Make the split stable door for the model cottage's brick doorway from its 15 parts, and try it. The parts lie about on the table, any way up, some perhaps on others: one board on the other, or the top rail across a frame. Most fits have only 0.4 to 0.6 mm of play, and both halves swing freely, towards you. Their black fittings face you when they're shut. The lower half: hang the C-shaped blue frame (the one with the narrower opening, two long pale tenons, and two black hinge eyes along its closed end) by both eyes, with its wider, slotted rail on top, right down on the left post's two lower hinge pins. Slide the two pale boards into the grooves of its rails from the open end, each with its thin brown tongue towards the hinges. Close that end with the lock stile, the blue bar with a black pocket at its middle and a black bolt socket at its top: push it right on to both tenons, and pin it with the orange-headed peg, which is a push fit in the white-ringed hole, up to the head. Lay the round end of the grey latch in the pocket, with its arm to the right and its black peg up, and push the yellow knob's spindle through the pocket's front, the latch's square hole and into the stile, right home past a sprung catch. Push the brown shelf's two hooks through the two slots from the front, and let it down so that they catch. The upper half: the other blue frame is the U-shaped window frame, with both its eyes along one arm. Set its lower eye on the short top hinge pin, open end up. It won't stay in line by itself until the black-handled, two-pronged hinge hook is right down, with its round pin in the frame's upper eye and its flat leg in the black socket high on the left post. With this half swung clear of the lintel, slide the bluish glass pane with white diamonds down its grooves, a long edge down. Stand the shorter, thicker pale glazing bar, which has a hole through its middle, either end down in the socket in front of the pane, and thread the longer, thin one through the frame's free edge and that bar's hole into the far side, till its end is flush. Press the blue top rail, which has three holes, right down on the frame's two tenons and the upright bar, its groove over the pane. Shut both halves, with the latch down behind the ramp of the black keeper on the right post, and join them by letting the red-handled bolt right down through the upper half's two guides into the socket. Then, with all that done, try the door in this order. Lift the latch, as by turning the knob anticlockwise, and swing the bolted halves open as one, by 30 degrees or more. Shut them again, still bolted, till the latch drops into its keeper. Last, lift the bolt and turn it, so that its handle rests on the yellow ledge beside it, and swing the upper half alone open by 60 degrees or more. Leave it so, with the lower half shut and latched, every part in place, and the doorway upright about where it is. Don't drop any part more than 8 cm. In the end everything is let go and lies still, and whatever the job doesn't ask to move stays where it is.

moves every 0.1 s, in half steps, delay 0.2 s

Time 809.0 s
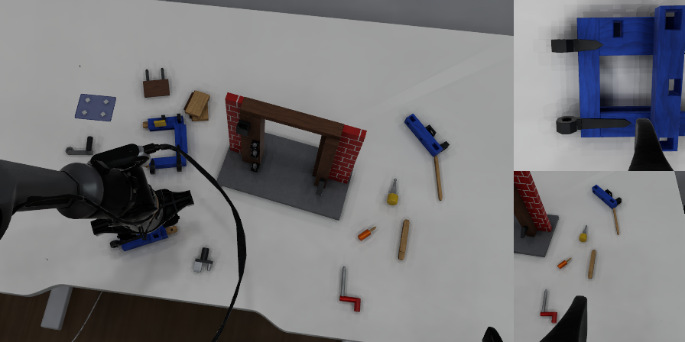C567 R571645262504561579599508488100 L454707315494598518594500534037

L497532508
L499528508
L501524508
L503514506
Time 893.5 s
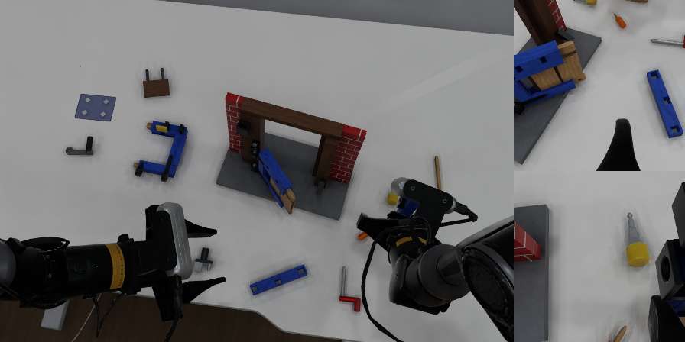C567 R553707316512576564594511469016 L484682295578558524521513403058

R365518501521414491490
R357518486522416497490
R367516476518426501490
R383514472515436504490
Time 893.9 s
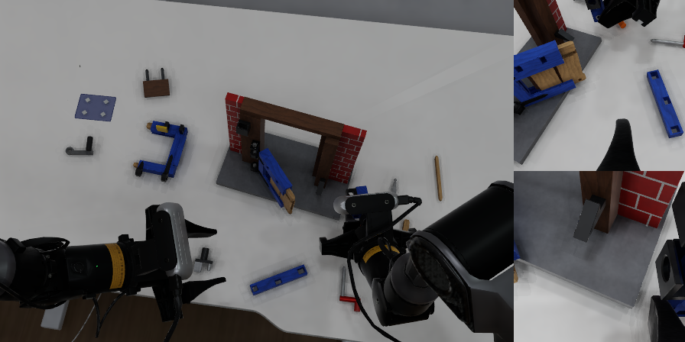C567 R535711317487569571599503516016 L484682295578558524521513403058

R414512494511458505490
R440514516507476505490
R465508521505490503490
R480502513502494502490
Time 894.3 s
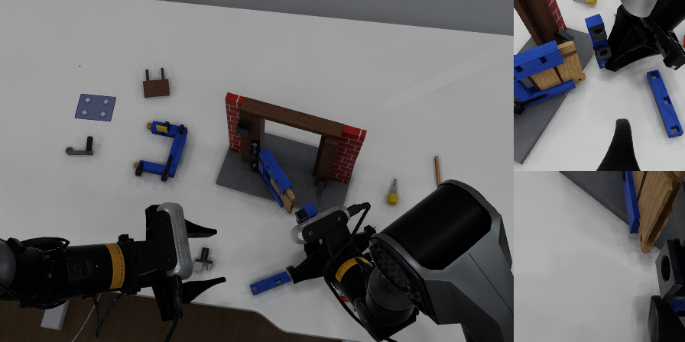C567 R518714314464564567589501546016 L484682295578558524521513403058

R490502503
R492504501
R494504501
R494502501
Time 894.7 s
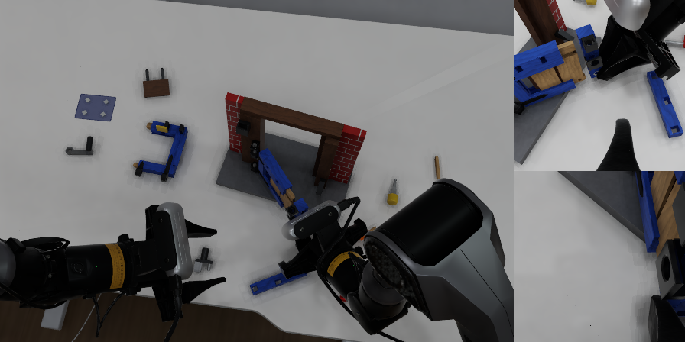C567 R516715316461563568587501549016 L484682295578558524521513403058

R496502499
hold
hold
hold
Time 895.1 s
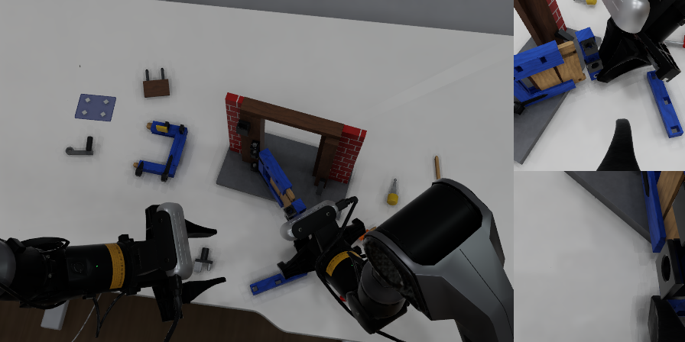C567 R515715316460563567587502550016 L484682295578558524521513403058

R500500502498502502490
hold
hold
hold
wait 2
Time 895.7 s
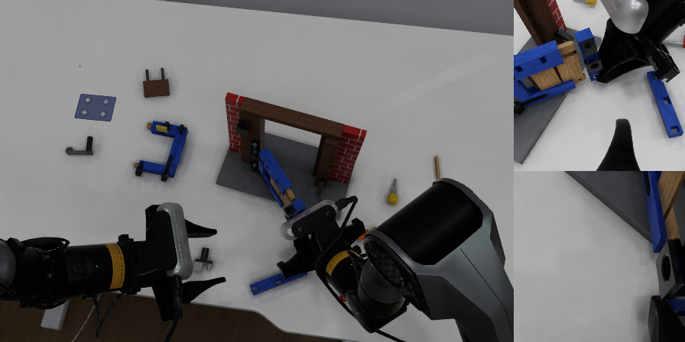C567 R515715316460563567587502550016 L484682295578558524521513403058

R499498504
R497500506
R495498509
R493498509
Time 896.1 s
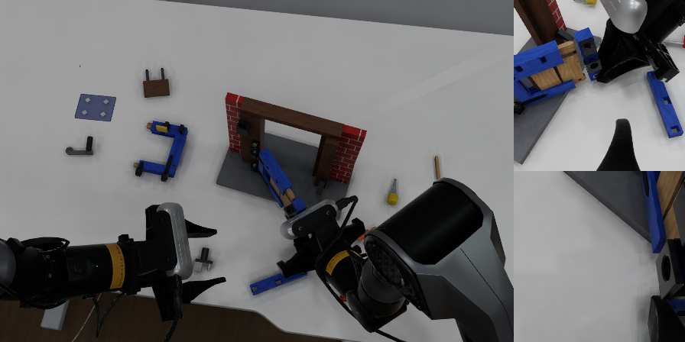C567 R515715316460563567587502549016 L484682295578558524521513403058

R495498509
R495498509
R497498506
R496498503
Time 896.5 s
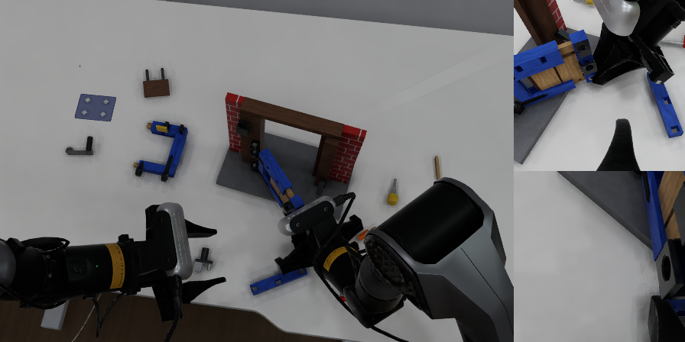C567 R514715318460563567587503549016 L484682295578558524521513403058

hold
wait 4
R495496507
R490496516500498502490
R487494520
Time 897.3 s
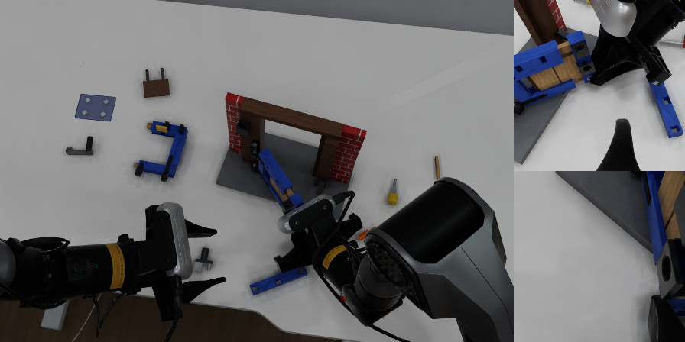C567 R514715318461563566587503549015 L484682295578558524521513403058

R487494522502498502490
R492494515
R497494510
R499494506
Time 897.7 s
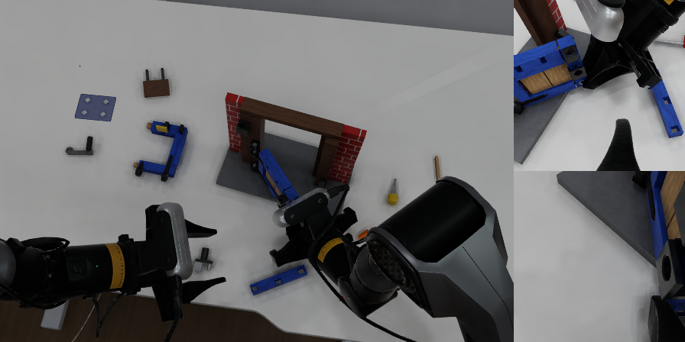C567 R512715321460563566587503550015 L484682295578558524521513403058

R497494506
R497494506
R497494506
R497496506
R497496505
R497496505
R497496505
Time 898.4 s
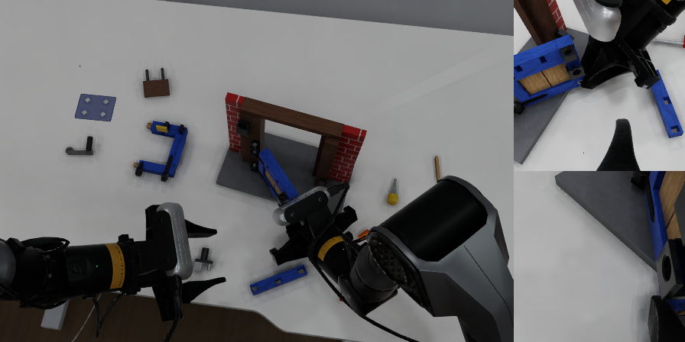C567 R512715321460563566587503550015 L484682295578558524521513403058

R497496505
R497496505
R497496505
R497496505
R497496505
R499496504
R499496504502500500514
R497496505502500502508
R498496502
R507504491
R507506491
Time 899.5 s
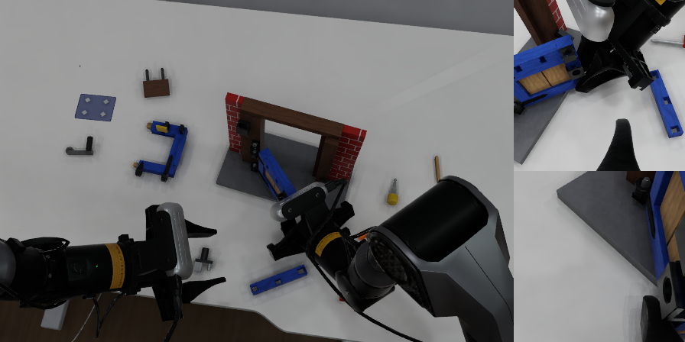C567 R511714323459562567586503550023 L484682295578558524521513403058

R507506491
R507504491
R513496480
R520486469496500499500
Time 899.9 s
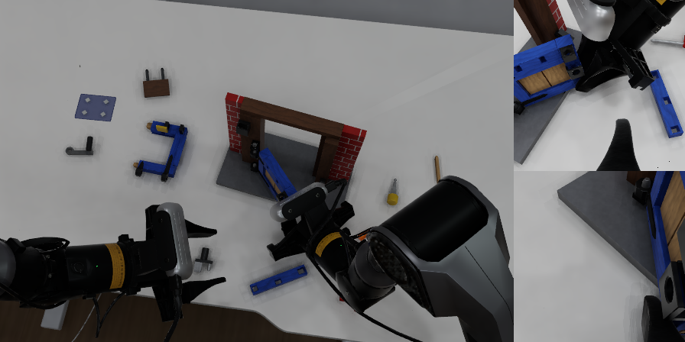C567 R511714323459561567586503550023 L484682295578558524521513403058

R525476462
R524474458496500499500
R516484471
R506492485
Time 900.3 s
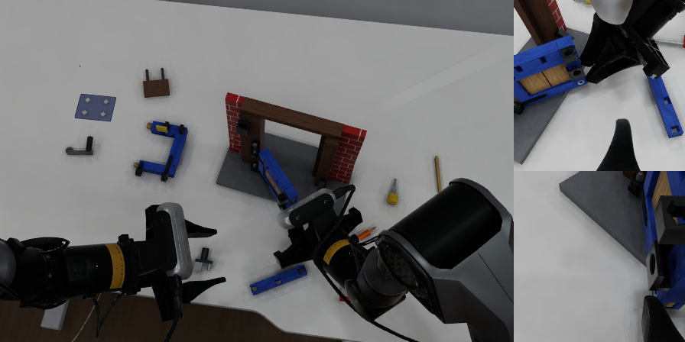C567 R514710318459562567586503550023 L484682295578558524521513403058

R501500494
hold
R499502496
R499502496
